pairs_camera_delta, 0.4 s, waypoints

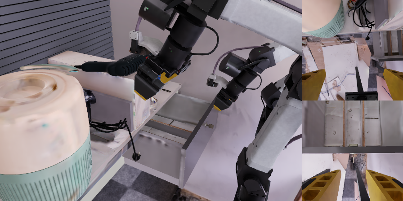R 269 15 998, -43 63 65, 48 -45 75, 40. L 8 -35 603, -39 65 65, 51 -43 74, 94. Camera 591, 0 -86 -51

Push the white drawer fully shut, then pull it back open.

done
